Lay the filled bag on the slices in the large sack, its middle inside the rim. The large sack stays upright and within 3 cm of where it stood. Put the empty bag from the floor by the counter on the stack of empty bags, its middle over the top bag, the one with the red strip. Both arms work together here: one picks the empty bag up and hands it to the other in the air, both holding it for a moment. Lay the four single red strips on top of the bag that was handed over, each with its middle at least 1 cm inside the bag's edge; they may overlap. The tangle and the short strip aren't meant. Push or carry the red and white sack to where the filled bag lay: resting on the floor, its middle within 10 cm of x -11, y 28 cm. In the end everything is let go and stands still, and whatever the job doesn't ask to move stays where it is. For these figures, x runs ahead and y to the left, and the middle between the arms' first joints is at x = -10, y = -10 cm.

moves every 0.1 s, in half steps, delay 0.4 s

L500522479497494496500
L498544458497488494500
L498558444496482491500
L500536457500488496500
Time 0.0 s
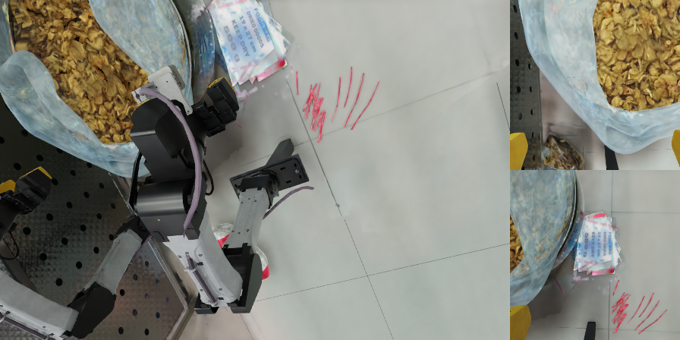C614 R435656221476587544589502545094 L331656171481589542592501540094

L503536461503488495500
L502544458503486495500
L507556449502484492500
L507540465503488495500
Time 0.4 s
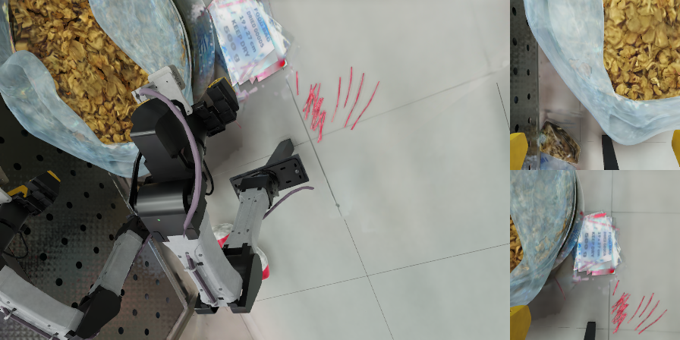C614 R435656221476587544589502545094 L330665163482592535588499547094

L507540465505488496500
L505548462505484496500
L508560452504482493500
L506542467503488495500
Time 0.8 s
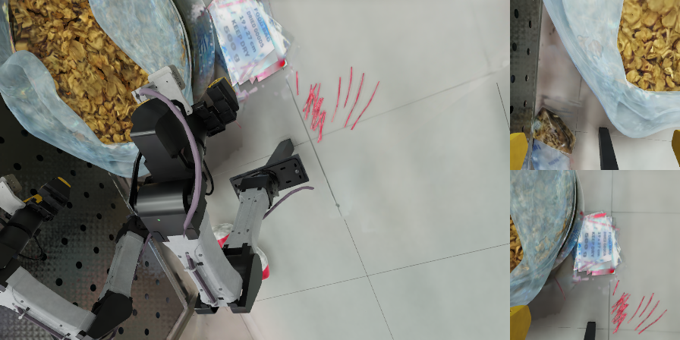C614 R435656221476587544589502545094 L330674154482593531583498556094

R483506477500490500500 L508542468503488495500
R465510454502480501500 L505550464505484496500
R452510436504472502500 L507562454503480495500
R465494447507478504500 L505544469505486496500
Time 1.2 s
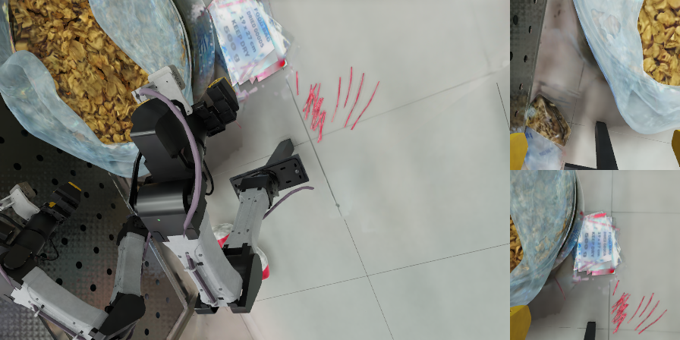C614 R435656221476587544589502545094 L330682147481594529577496563094

R467492451509478505500 L505544469503486495500
R463500446507476504500 L503550465504482497500
R456506438506470506500 L506560455502478496500
R468500454508478506500 L505544469502484496500
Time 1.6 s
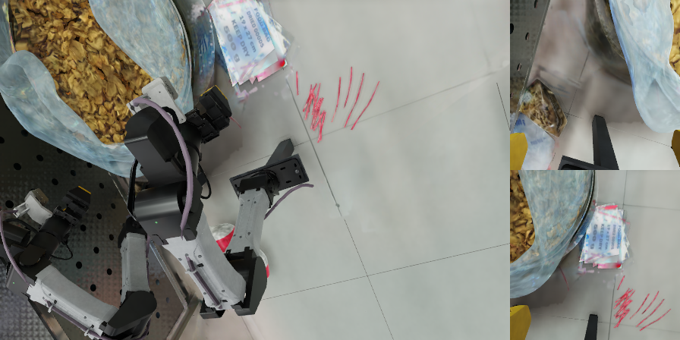C614 R429659213472588539583502555094 L331692138481595525568495573094

R471500453508478506500 L502542467502482496500
R466504445507472508500 L498548461502478496500
R462506439505470507500 L499554454503474495500
R462506435506466510500 L500554450503472495500
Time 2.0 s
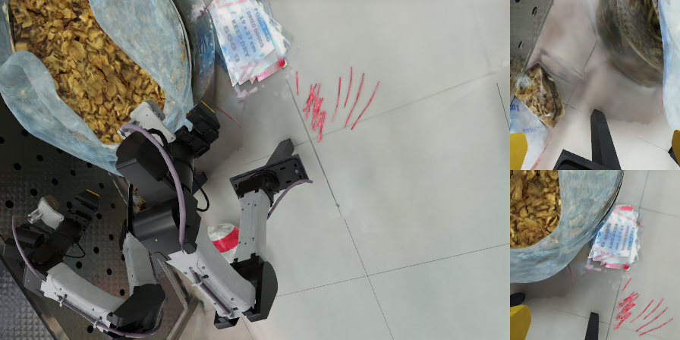C614 R424661204466587536575502566094 L332701131481596521558494581094

R461508429505464512500 L499552447503470495500
R468506437503468511500 L498542456502476496500
R468504437502468513500 L500538453503476495500
R465508434502464513500 L498540444503472495500
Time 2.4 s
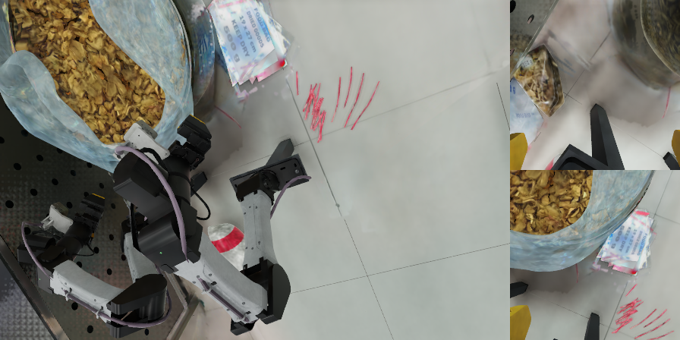C614 R418664195460586531563501577094 L331710122480597516543494590094

R471506439501468512500 L500536453503476495500
R474506438501468512500 L505536453505476496500
R473508436502466513500 L507536445505474496500
R476506442501470512500 L506532451505476496500
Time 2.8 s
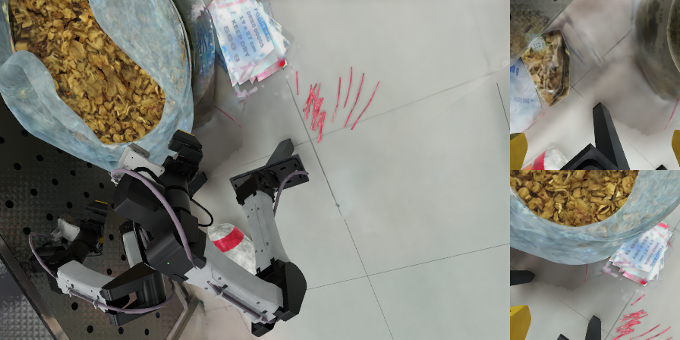C614 R413667185452584524547502588094 L330717111479597511524494597094

R479506441498470512500 L511534449506478494460
R478506439498468512500 L514534444506476494460
R480508440498470512500 L518534446506476494460
R482506440498470512500 L522534446506478494473
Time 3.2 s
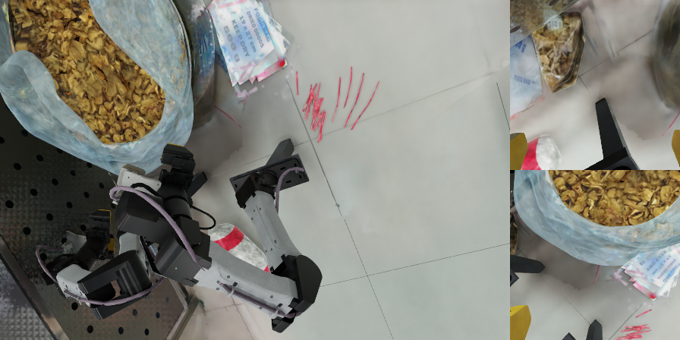C614 R409669175445582515530502595094 L332723101483598508505493600094

R484506441496470512500 L525536441506476494484
R485508440496470512500 L527536437506476494500
R487508439496470512460 L528534435506478494500
R489508440495470509460 L528532431503480495500
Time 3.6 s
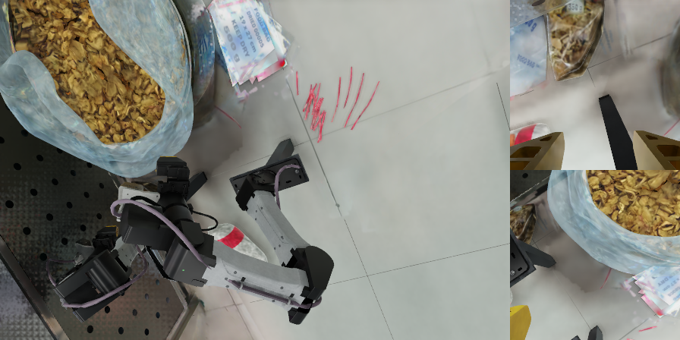C614 R406672166440580506513502599094 L334728090486599507488491599032

R490506442495470509460 L524528422502480496500
R492502455495478509471 L512516434498486499500
R493502453495478509483 L512518434497488501500
R493504449495474509500 L517524430498486499500
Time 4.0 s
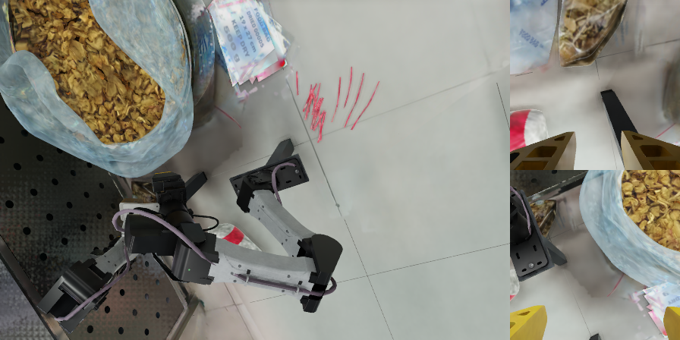C614 R404675157437578495495502600055 L341736081490599511470487594029

R494506443494472511500 L523532419499482497500
R497502455495478509500 L516522436498488499500
R498502453495478509500 L518524437496488498500
R496502448495474509500 L522528430496488498500
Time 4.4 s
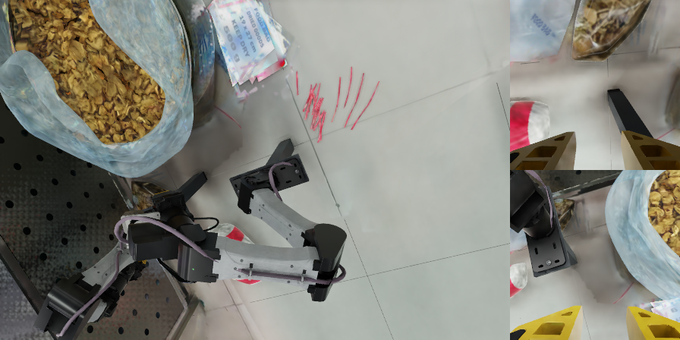C614 R402677150436576486482502598026 L345741071491599512460486590029

R498506440495472509500 L527538419496484498500
R499502454496478507500 L520528438498490499500
R502504454496478507500 L520530441498490499500
R500504448495476509500 L522534433496490498500
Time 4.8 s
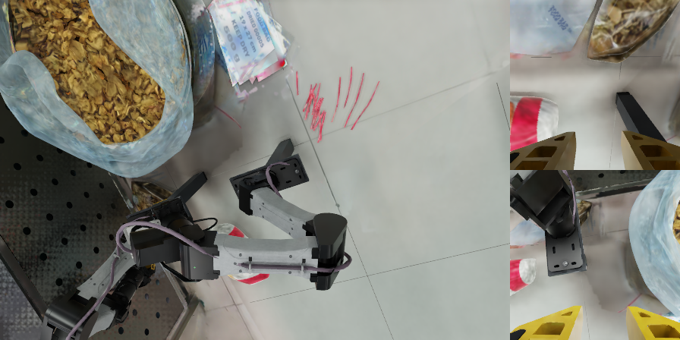C614 R401679143437574478468502595026 L349746062492599513451485586029

R502508440495472509500 L529544425496486498500
R503504456496480507500 L520532441496490498500
R504504454496480507500 L520534441496490498500
R503504447495476509500 L521540434496490500500
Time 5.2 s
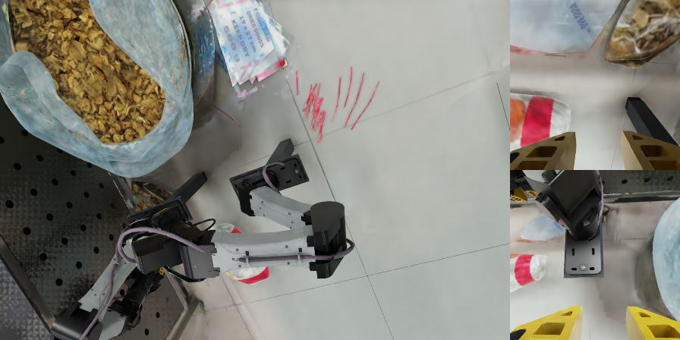C614 R401681135439572468455501589026 L353753053493599513444485582029

R506508442496472507500 L528550426494488499500
R506506458497480505500 L523538444496490498500
R507504454498478508500 L518540444495492497500
R510508444498474508500 L518544437495490497500
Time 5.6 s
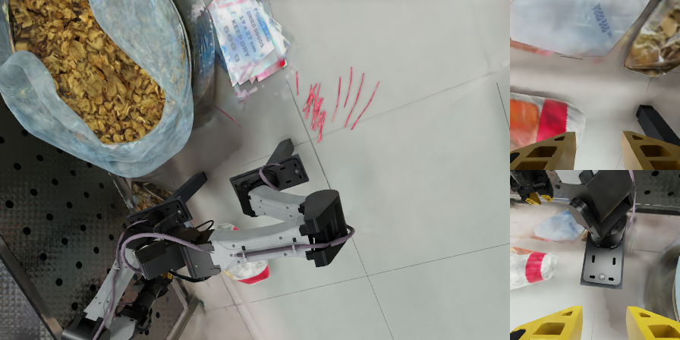C614 R401683126441570459443500582026 L357760044494599512439487578029

R511512438500472509500 L524554429495488497500
R508512455501478507500 L519542447495490497500
R509510457501480507500 L519544447493490496500
R511510449500476509500 L519548440493488496500
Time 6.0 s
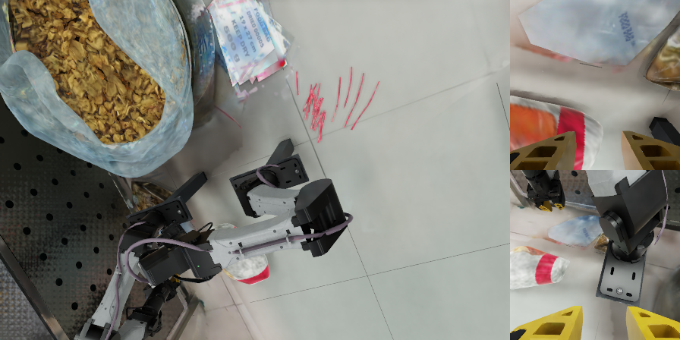C614 R402684118444567451433499574026 L361767035494599510435488575028

R515512438501472512500 L522560430493486496500
R513512455502478510500 L518546449496488495500
R515512456502480510500 L517546448494488494500
R516512449501478512500 L516552440491488495500
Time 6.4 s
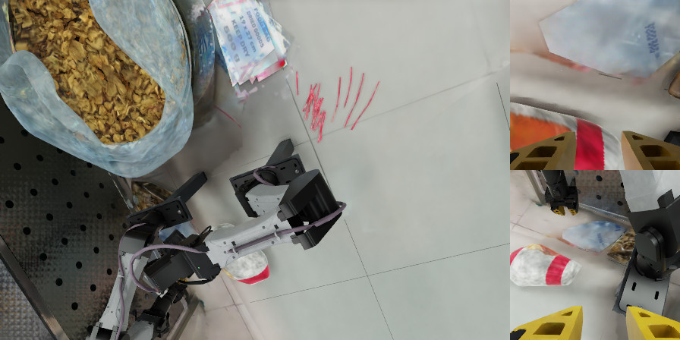C614 R403686109449564443424497565026 L364775027496600508432491573028

R521512439500472513500 L520562433489488494500
R516512457502480510500 L518550453493488496500
R520512454502480510500 L514558469495490497500
R524510447500476513500 L509568475495492497500
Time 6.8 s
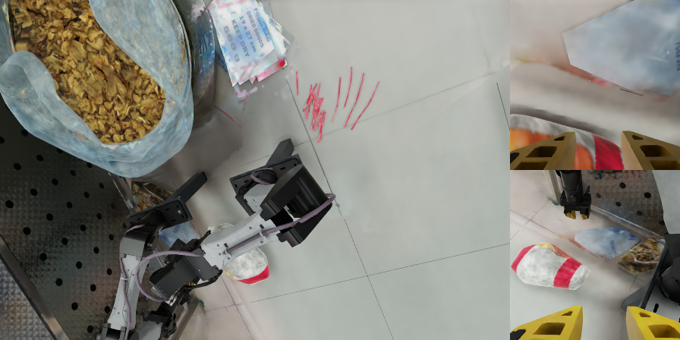C614 R406690100454563437416494554026 L366783018498600505429495570028

R528514440499474515500 L506582480496494498500
R523512458501480512500 L505566491
R522510464502484510500 L505556491
R518506466499486511500 L503546486496496500500
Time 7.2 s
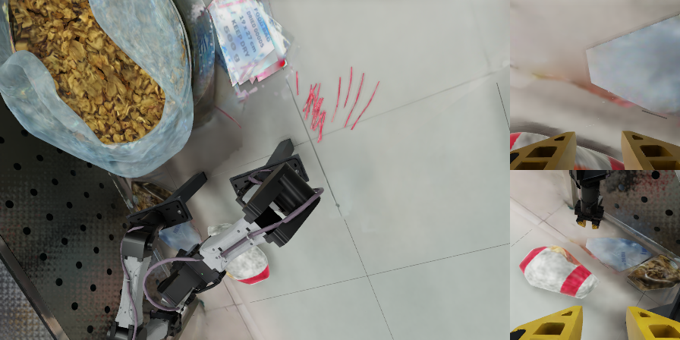C614 R409692091460560431410490543026 L368793012500600502426499567028

R518506466499486511500 L504544484496496500500
R516506474500488509500 L504542493
R514504478500490509500 L504536493
R509502482498492508500 L504530493
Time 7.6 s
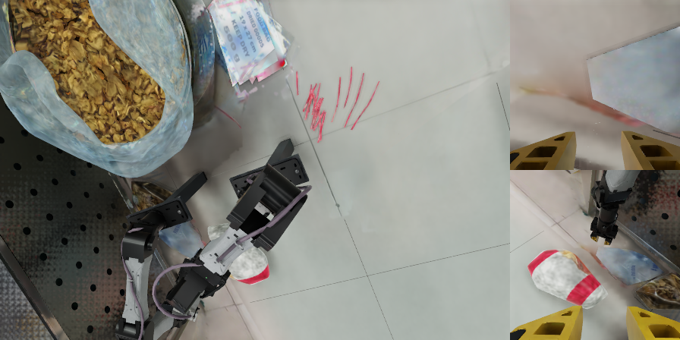C614 R413694083465558426407486533026 L368803012500600502426499567028

R508502484499492506500 L504524488496496500500
R508500486499494506500 L503524490496496500500
R508500484499492506500 L503524490
R508500484499494506500 L504524493
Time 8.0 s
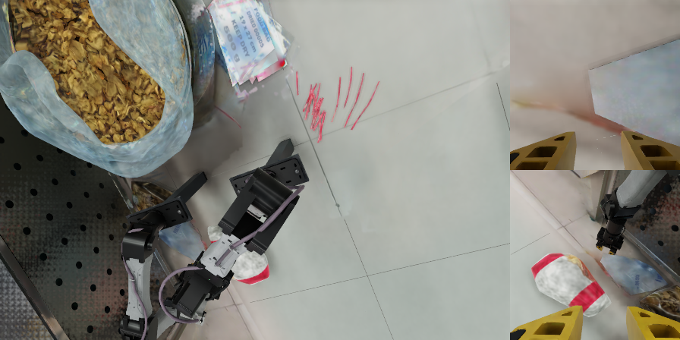C614 R416695079468556424405483528026 L368809012500600503426498567028

R507500488499494506500 L504520493
R505498491498496504500 L504514493
R503496495 L502508492
R502496496 L503506490
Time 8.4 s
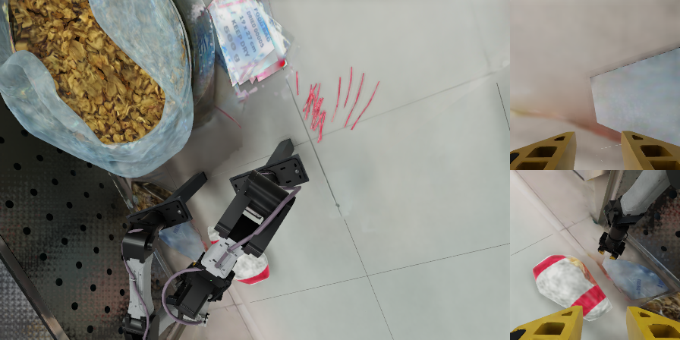C614 R417696077469556423405482525026 L368812012500600502426499567028

R502496496 L503506490
R502496496 L502506492
R502496496 L503506495
R501496498 L503504499
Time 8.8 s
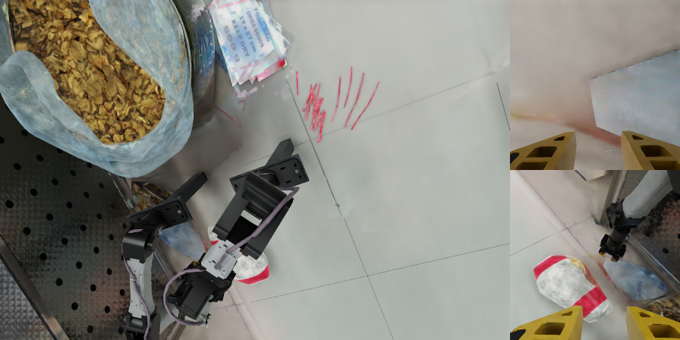C614 R417697077470556423405481524026 L368813012500600502426499567028

hold
hold
hold
hold
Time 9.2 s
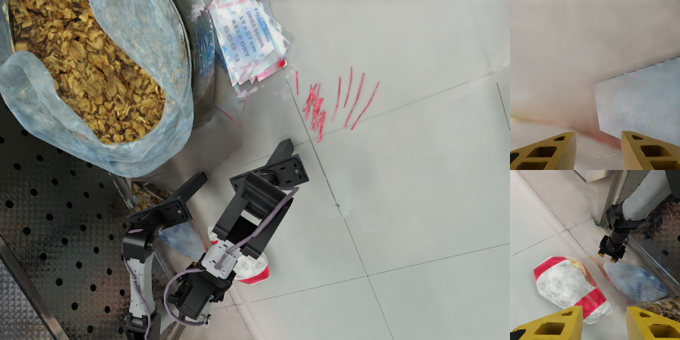C614 R417696076470555422405481523026 L369813011500600501425500566028

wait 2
L500508500
L499514502500498500500
L501512503
L500512504
L502512501
L500508500
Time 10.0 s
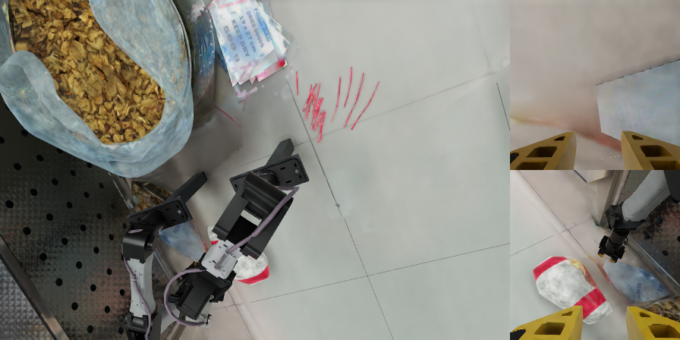C614 R417696076470555422405481523026 L369814011500600501425500566028

L501510503
L502514501500498500500
L500512500
L501512503
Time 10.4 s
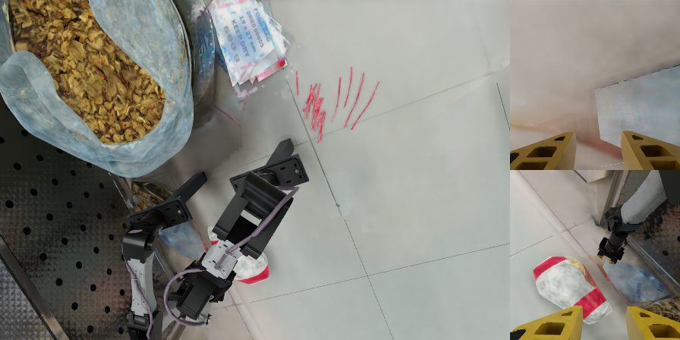C614 R417696076470555422405481523026 L369816011500600501424500565028

L502512501502498501500
L500510500
L501508503
L499508506
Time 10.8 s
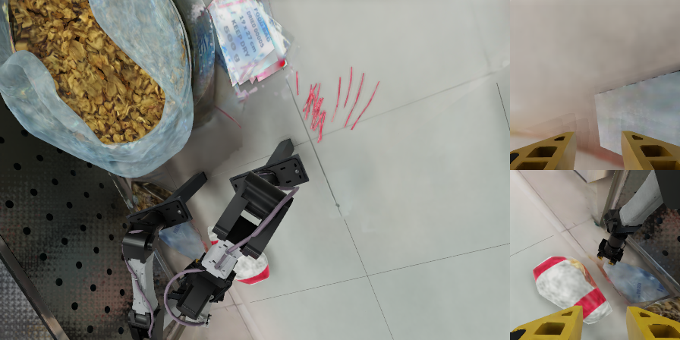C614 R417696076470555422405481523026 L369819012500600501424500565028

L499510506
L499510506
L499510506
L500510504
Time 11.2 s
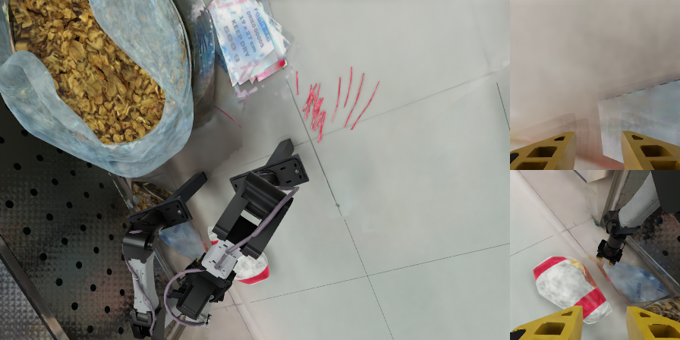C614 R417696076470555422405481523026 L369820011500600500423500564028

L500510504
L499510506
L499512506
L500500500500500500500
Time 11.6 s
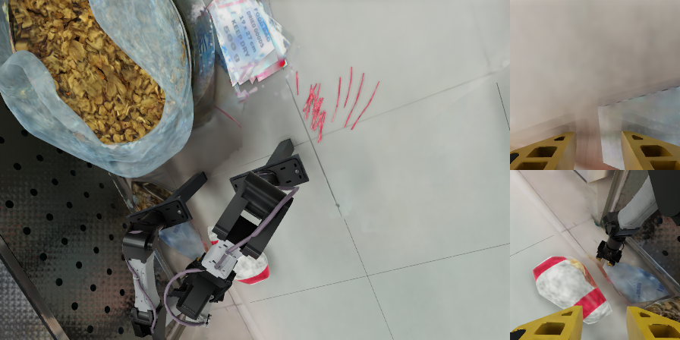C614 R417696076470555422405481523026 L369822011500600500423500564028

L500500500
hold
hold
L501502503500500500472
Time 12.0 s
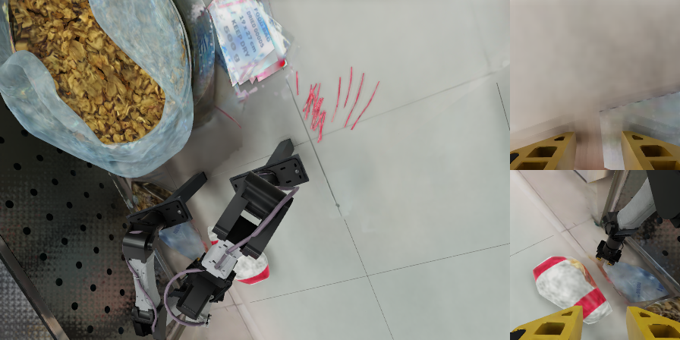C614 R417696076470555422405481523026 L369822010500600500423500564028

L501504503500500500472
L501506503500500500491
L498506508502500501492
L498506508502500501492
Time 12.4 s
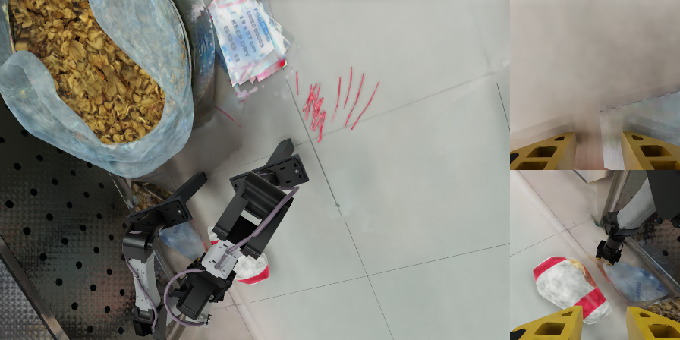C614 R417696076470555422405481523026 L369822010500600500423500564009

L498506508502500501492
L498506508
L498506508
L498504508
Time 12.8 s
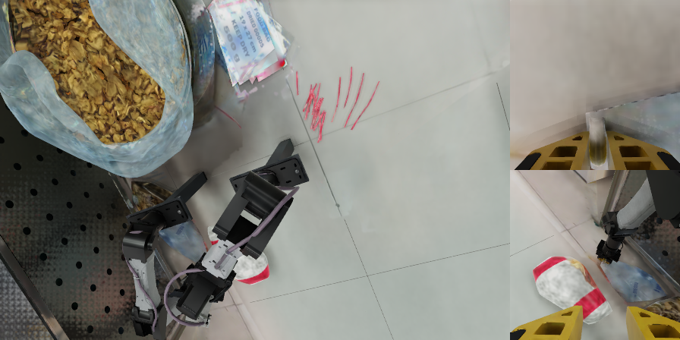C614 R417696076470555422405481523026 L370822009501600499423501564008

L498504508
L498504508
L498504508
L498504508
L496460525506496501492
L493416544510490503492
L488370544510486503492
L483332493495488504492
L486362454486492504492
L482360452483492502492
L480358482488494501492
L479338500490494497492
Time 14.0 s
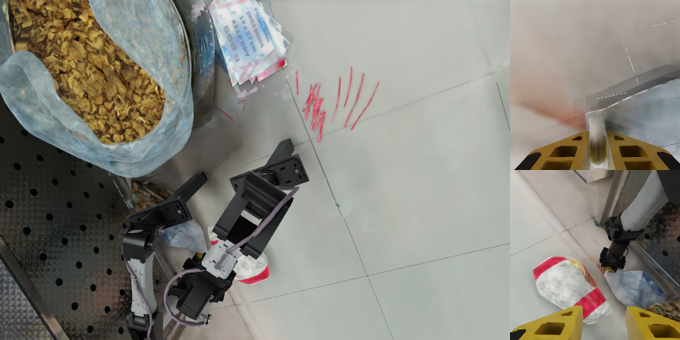C614 R417696076470555422405481523026 L370812024500599510419494559008

L481326490485496494492
L486322488481498490492
L492326494479498484492
L502330505476500476492
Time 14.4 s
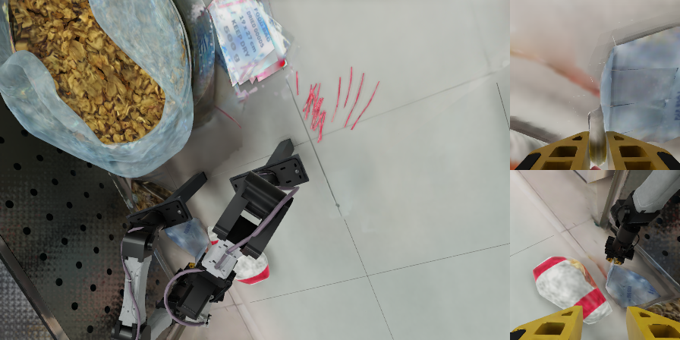C614 R417696076470555422405481523026 L368793024500600507417496555009

L509334509475504471492
L521336511471506464492
L533340511468508458492
L548348512465506454492
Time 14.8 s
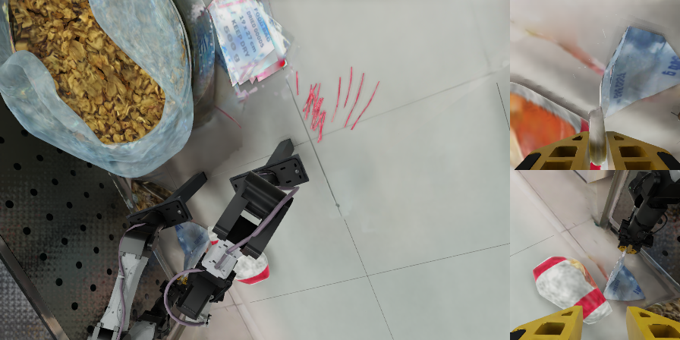C614 R417696076470555422405481523026 L366768025505600501416504555008

L557356517466506450492
L566366517464504449492
L569372519465504447492
L573376521467504446492
